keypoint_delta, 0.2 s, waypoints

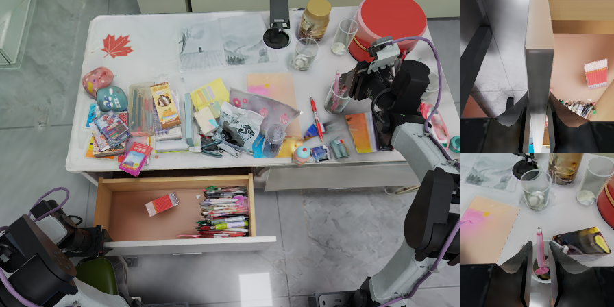R 314 723 530, -35 28 89, 93 3 36, 19. L -352 967 122, 0 100 1, -3 -1 100, 17. Camera 1362, 0 92 39, 100 0 0

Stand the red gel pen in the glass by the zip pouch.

R499465473507506500499504497 L500500496502501480501500514
